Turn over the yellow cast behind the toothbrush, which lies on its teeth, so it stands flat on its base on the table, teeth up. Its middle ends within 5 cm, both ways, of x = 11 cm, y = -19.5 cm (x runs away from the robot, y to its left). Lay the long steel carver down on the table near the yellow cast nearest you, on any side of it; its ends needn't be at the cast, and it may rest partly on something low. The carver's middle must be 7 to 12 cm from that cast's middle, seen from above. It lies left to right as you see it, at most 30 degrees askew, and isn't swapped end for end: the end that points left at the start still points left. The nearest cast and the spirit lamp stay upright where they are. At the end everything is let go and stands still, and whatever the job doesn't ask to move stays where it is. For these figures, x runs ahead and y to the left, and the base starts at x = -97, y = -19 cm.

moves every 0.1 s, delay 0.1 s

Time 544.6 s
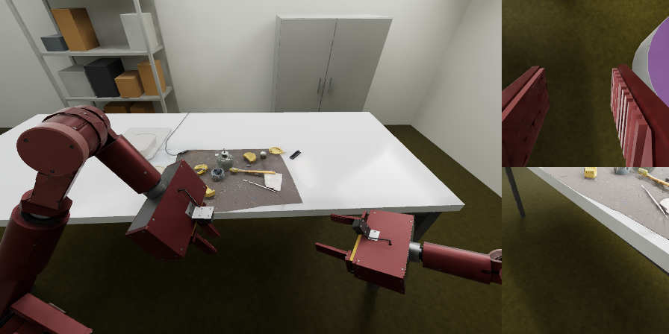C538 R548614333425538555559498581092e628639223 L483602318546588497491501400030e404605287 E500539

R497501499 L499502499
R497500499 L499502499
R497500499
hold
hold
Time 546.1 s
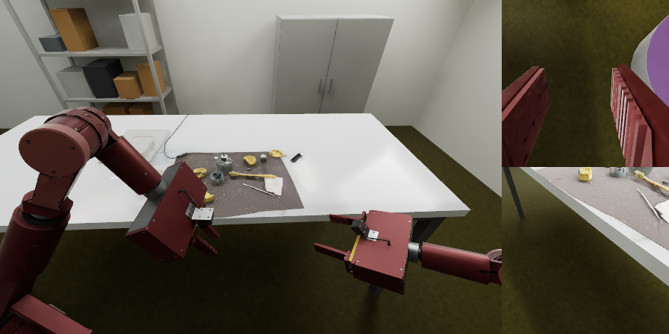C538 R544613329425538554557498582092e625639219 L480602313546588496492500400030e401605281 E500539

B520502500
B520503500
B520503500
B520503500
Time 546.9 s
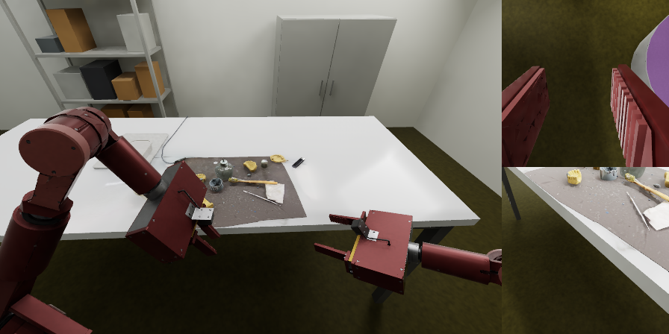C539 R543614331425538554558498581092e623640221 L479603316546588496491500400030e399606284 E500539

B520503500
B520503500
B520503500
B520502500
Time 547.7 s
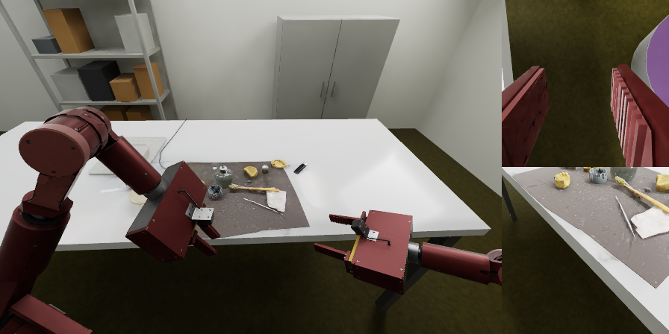C539 R547615331425538554558498582092e628641221 L483604315546588496492500400030e404607283 E500539

B519503500
B519502500
B520502500
B520502500
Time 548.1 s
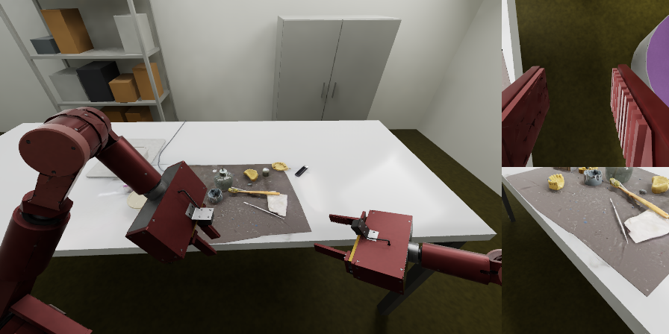C538 R544613333424538553557498582092e625639223 L480602317546588497492500400030e401605284 E500539

B520502500
B520503500
B520503500
B520503500
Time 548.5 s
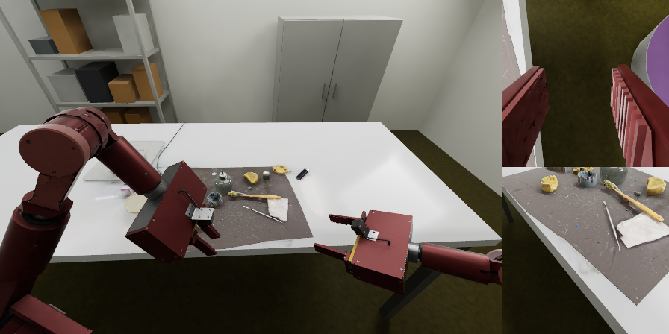C538 R543614330424538553557498582092e624640221 L479603314546588497492500400030e399606281 E500539

B520502500
B520502500
B520502500
B520502500
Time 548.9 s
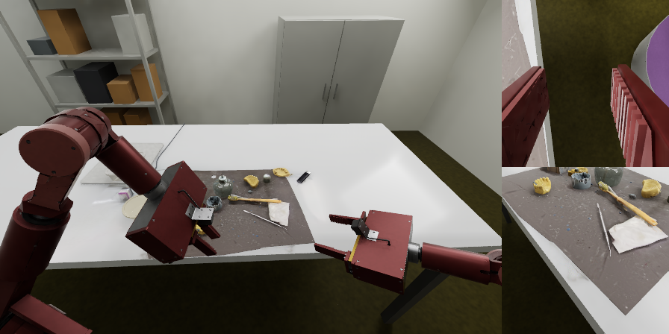C538 R542614331425538554558498581092e623640221 L479603316546588496491500400030e399606284 E500539

B520503500
B520503500
B519503500
B519503500
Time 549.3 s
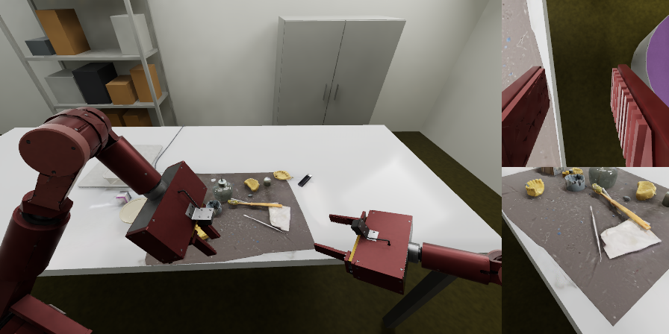C538 R547610329424538554557498582092e628636220 L483599314546588496492500400030e403602281 E500539

B519502500
B520502500
B520502500
B520502500
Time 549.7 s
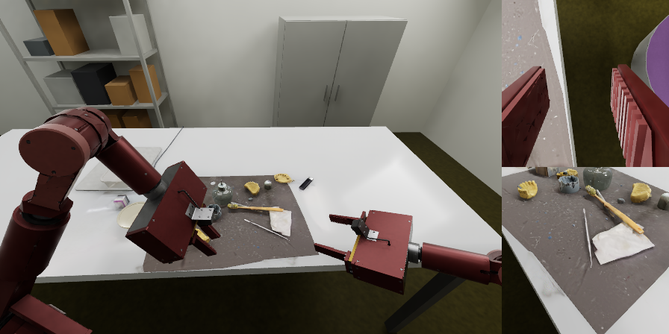C538 R545611328424538554557498582092e625637218 L481600312546588496492500400030e401604280 E500539

B520503500
B520503500
B520503500
B520502500
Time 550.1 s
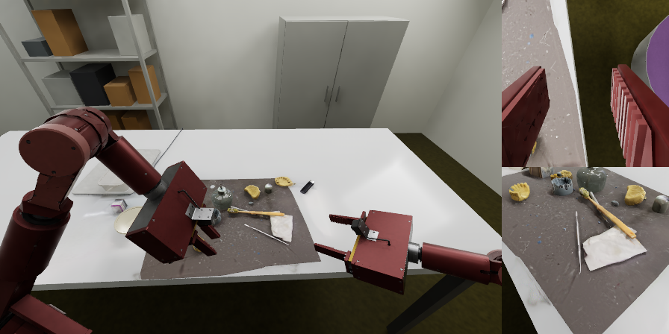C538 R541615330424538554557499582092e622641221 L477604315546588496492500400030e398607282 E500539

B520502500
B520502500
B520502500
B519503500
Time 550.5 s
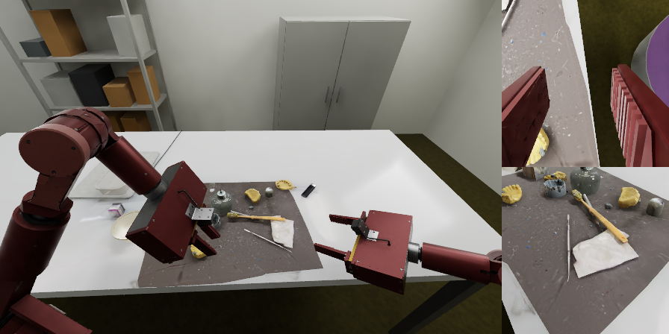C538 R546611333424538554557499582092e627637223 L482600317546588496492500400030e403603284 E500539

B519503500
B519503500
B520502500
B520502500
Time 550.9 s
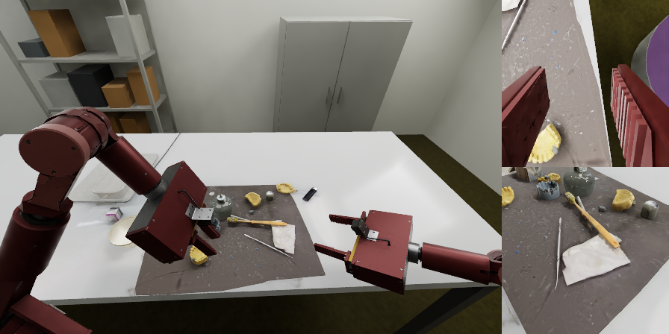C538 R543615330425538554558499582092e623642221 L479604315546588496492500400030e399608283 E500539

B520502500
B520502500
B520503500
B520503500
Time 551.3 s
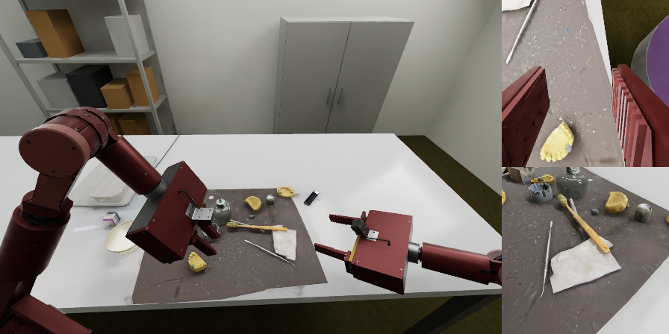C538 R542611332424538553557499582092e623638222 L478600316546588496492500400030e399604283 E500539

B520503500
B520503500
B520502500
B520502500
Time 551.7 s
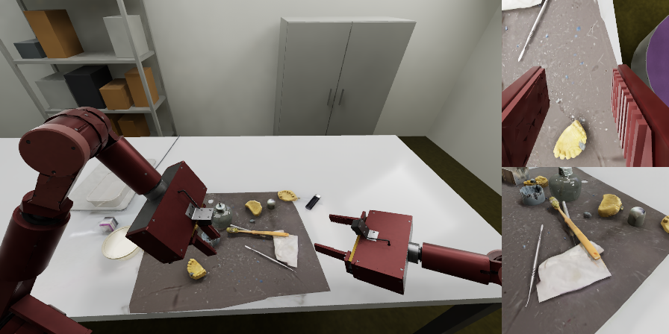C538 R544613329424538554557499582092e625640220 L480603313546588496492500400030e401606281 E500539

B520502500
B519502500
B519503500
B519503500
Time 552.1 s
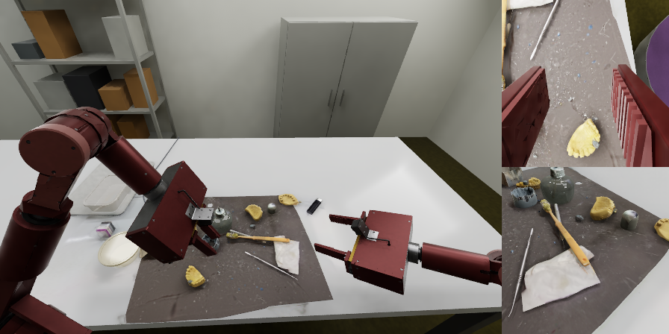C538 R546611333424538553557499582092e627637224 L482600318546588496492500400030e402604285 E500539

B520503500
B515502500
B510502500
B505502500
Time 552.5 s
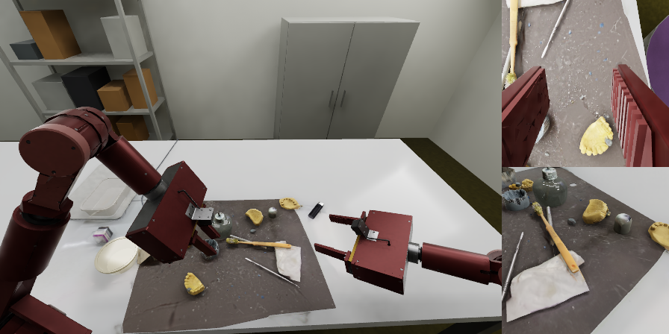C538 R544612330424538553557499582092e626638221 L480601313546588497493500400030e401604280 E500539

hold
hold
hold
E500597
E500597
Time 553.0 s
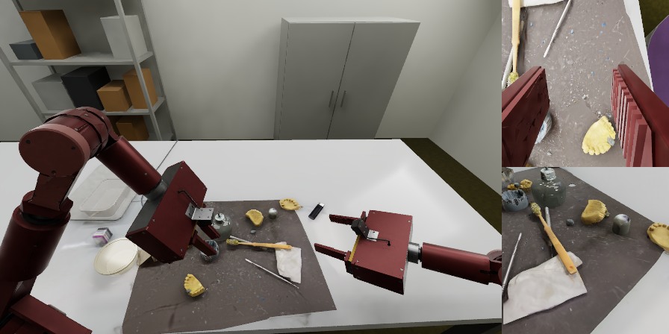C538 R544612329424538553557499582092e626638221 L480601313546588497493500400030e401604280 E500539

E500553
E500512
hold
hold
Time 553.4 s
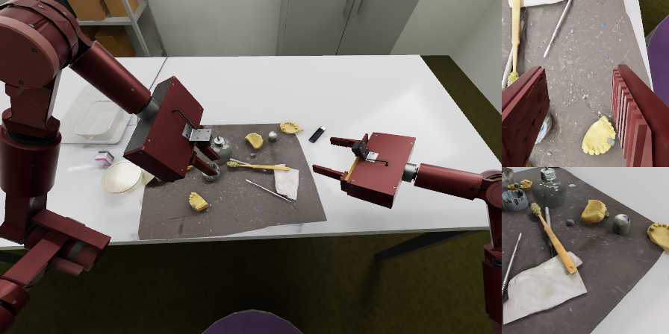C558 R544610328424538552556499583092e627636220 L481599312546588497493500400030e402602278 E500558

L505502500500502501500e502498502
L519508498500506503500e508492506
L533516496501510506500e515485510
L544523494502513509500e521479514
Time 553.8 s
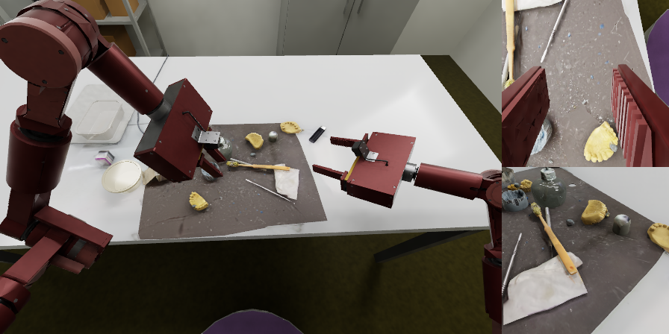C558 R544610328424538552556499583092e627636220 L485601311543590495487500401030e404599279 E500558

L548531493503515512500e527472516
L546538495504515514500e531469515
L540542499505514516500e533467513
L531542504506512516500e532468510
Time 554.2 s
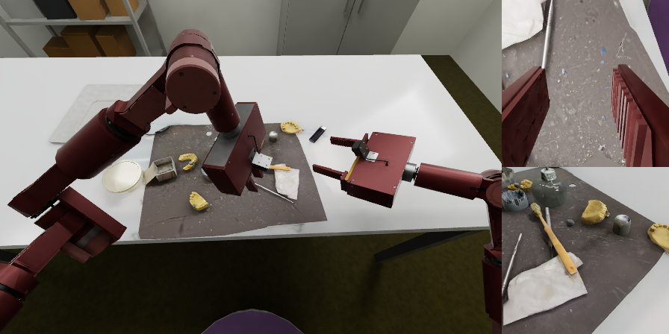C558 R544610328424538552556499583092e627636220 L505616309524597491466500406030e415588285 E500558

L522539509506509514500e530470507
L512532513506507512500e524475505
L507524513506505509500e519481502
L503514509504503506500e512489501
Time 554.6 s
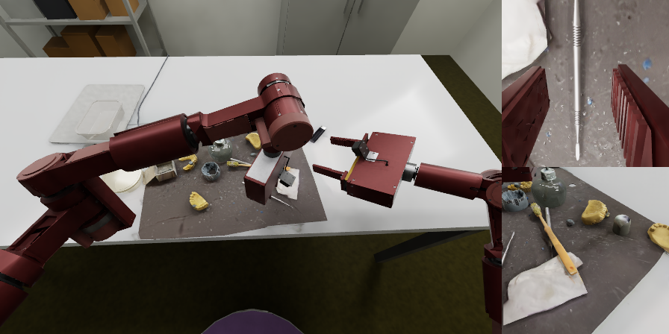C558 R544610328424538552556499583092e627636220 L513631314503600498454500411030e426577288 E500558

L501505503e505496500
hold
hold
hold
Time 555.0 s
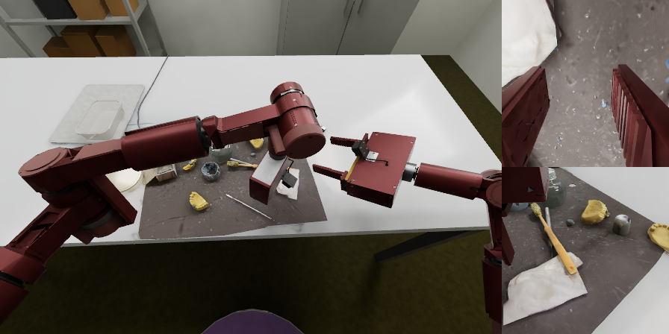C558 R544610328424538552556499583092e627636220 L513634315499600501452500412030e429574289 E500558

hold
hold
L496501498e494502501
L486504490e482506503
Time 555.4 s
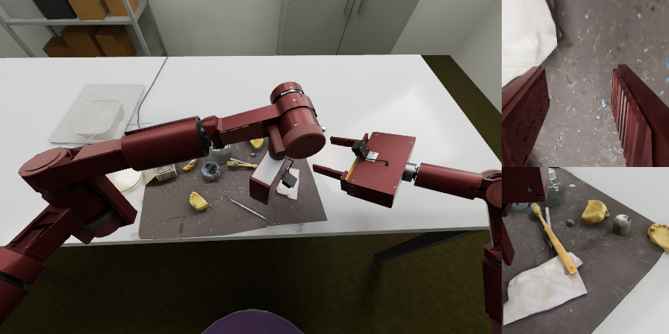C558 R544610328424538552556499583092e627636220 L513633315499600501452500412030e428574289 E500558

L474506481e468509504
L468508476e462510503
L468507477e464510501
L477505483e475507500
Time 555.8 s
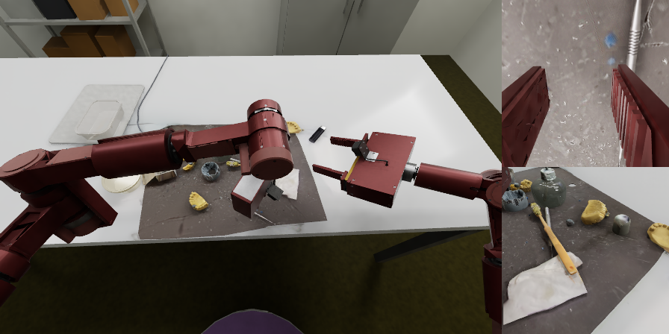C558 R544610328424538552556499583092e627636220 L503635307500600501452501412030e417577290 E500558

L491503493e489503500
L498502499
hold
hold
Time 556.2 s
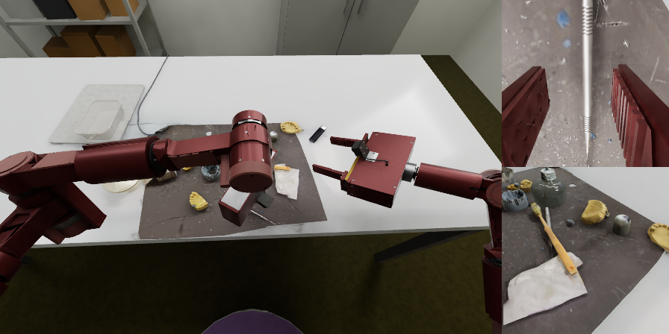C558 R544610328424538552556499583092e627636220 L499636304499600501452500412030e412578289 E500558

hold
L500501499
L500502499
L500503499
L499503499
L499502499
L500502499
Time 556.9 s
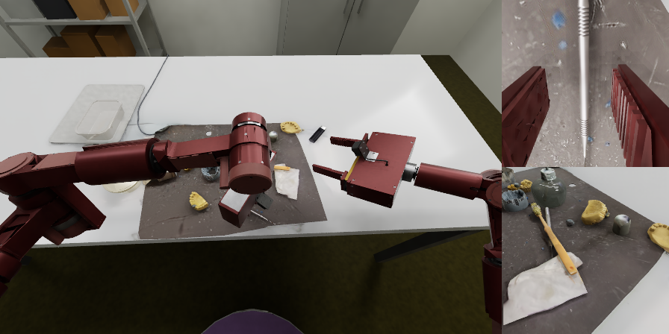C558 R544610328424538552556499583092e627636220 L499637303499600501452500412030e412579289 E500558

L500503499
L499503499
L499503499
L500503499
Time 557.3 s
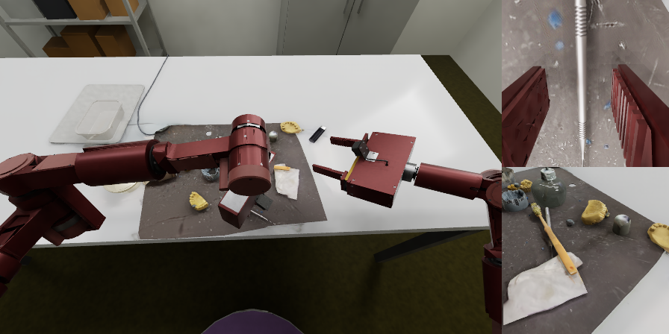C558 R544610328424538552556499583092e627636220 L499638303499600501452500412030e412579289 E500558

L500503499
L500503500
L500503500
L500503499
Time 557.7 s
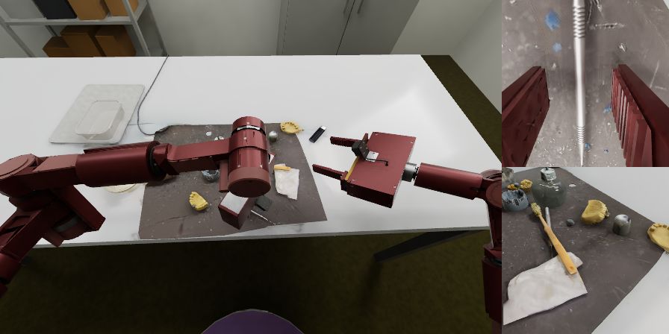C558 R544610328424538552556499583092e627636220 L499639303499600501452500412030e411579289 E500558

L500503499
L500503500
L500503500
L500503500
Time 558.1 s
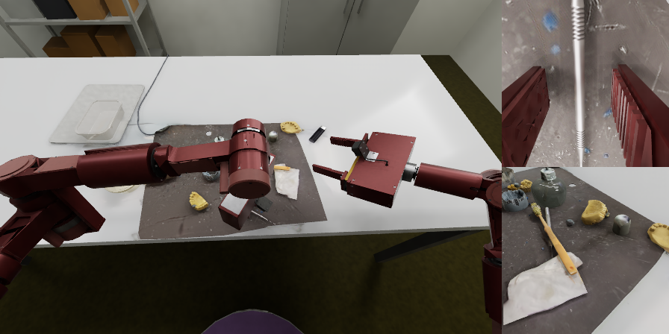C558 R544610328424538552556499583092e627636220 L499640303499600501452500412030e411580289 E500558

L500503500
L500503499
L500504499
L500504500
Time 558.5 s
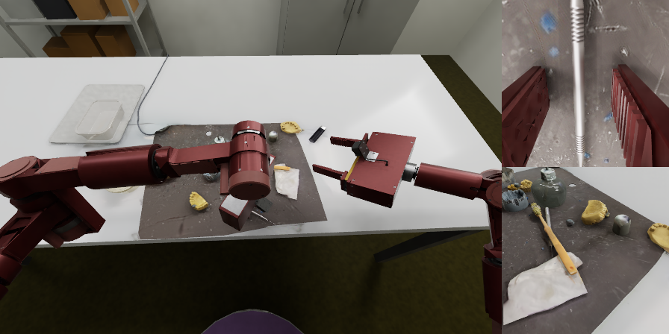C558 R544610328424538552556499583092e627636220 L499640303499600501452500412030e411580289 E500558

L500503500
L500500500
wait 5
L500500500500500500470
L500500500500500500470
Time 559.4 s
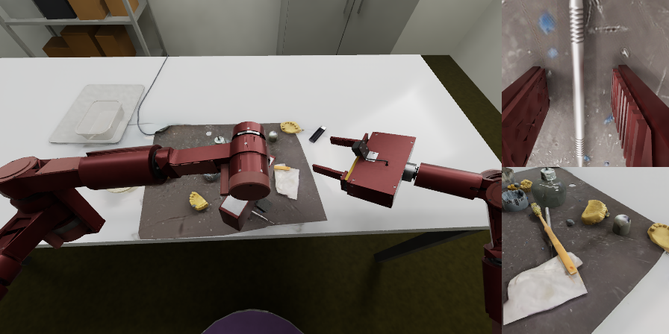C558 R544610328424538552556499583092e627636220 L499641303499600501452500412019e411581289 E500558

L500500499500500500492
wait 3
L500496500
L500491500
L500488500
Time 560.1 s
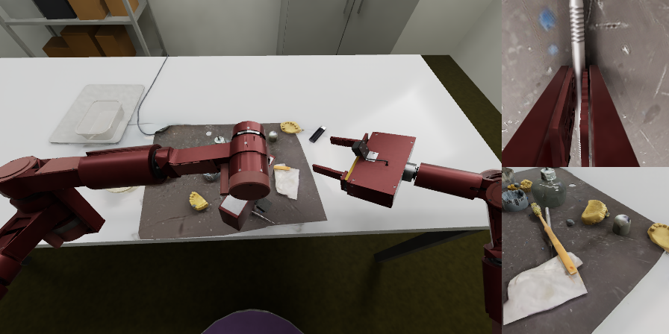C558 R544610328424538552556499583092e627636220 L499640303499600501452500412003e411580289 E500558

L500486500
L500492500
hold
hold
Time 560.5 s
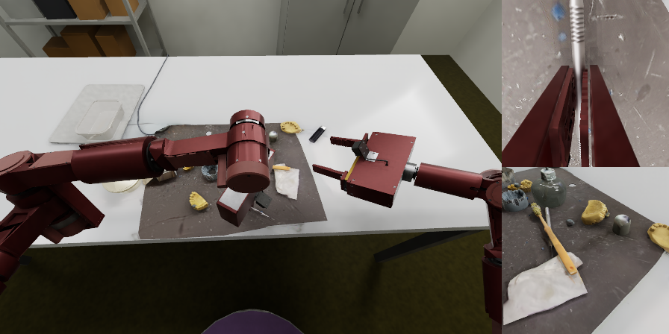C558 R544610328424538552556499583092e627636220 L498636304499600501452500412003e411578290 E500558

hold
L498501502500497500497
L496502505500495500497
L494502509500493500497
L493503510500491500497
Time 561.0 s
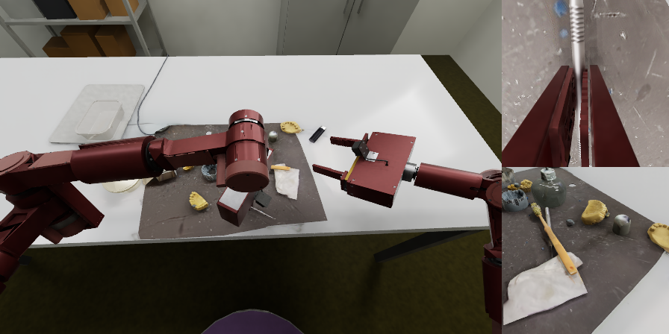C558 R544610328424538552556499583092e627636220 L498636305499600501457500410003e411578290 E500558

L492503510500490500497
L492503510499490500497
L492503511499491500497
L492503511500491500497
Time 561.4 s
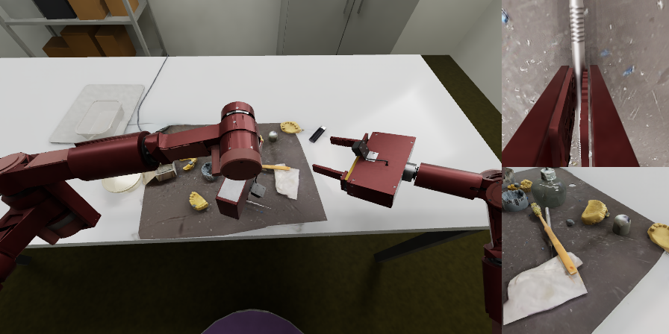C558 R544610328424538552556499583092e627636220 L494637309499600500470500404003e408579289 E500558

L494504509500492500497
L495504507500494500497
L496505505500497500497
L496507505500498500497
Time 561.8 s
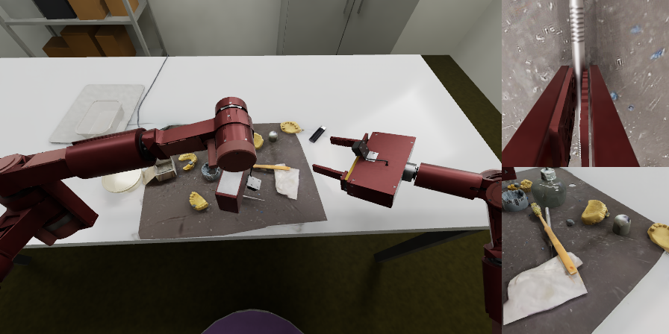C558 R544610328424538552556499583092e627636220 L492638313499600500481500402003e407580289 E500558

L496508504
L497508503
L499505502500500500515
L500502500500500500515
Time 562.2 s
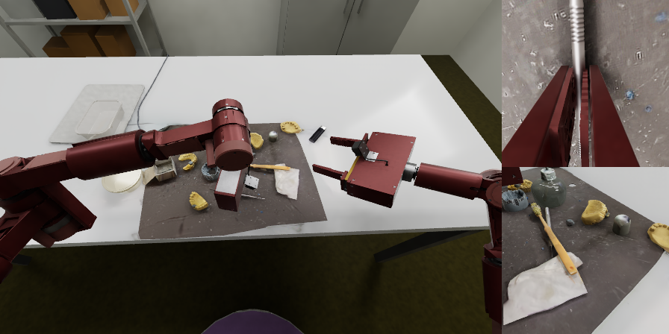C558 R544610328424538552556499583092e627636220 L490641315499600501482501402008e405581289 E500558

L500501500500500500506
hold
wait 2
L500493499
L500485500
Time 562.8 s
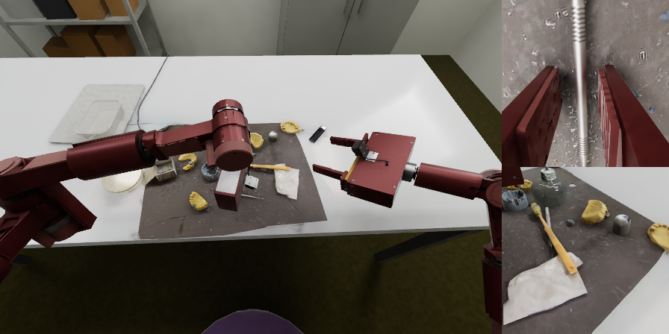C558 R544610328424538552556499583092e627636220 L490641315499600501482501402018e406580289 E500558

L504479511499507499500
L507475521499514499500
L509475527499515499533
L510478528499516498533
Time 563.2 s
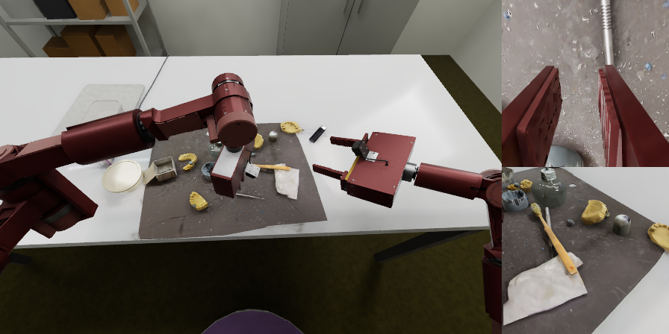C558 R544610328424538552556499583092e627636220 L492632321500600500469500405028e408574291 E500558

L511478530499517498512
L512477532499517499500
L511478532499516499500
L510479531499515498500
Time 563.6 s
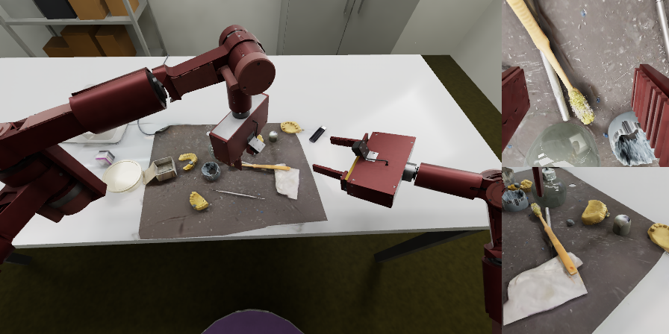C558 R544610328424538552556499583092e627636220 L496622334501600497445499417051e417564293 E500558

L508485521499511499500
L505490513499507499500
L502495506500503499500
hold
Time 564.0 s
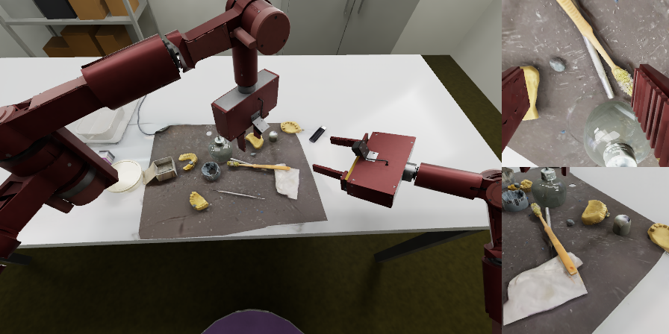C558 R544610328424538552556499583092e627636220 L499616342503600496433499426051e425558293 E500558

Le500495501
Le500495501
hold
hold
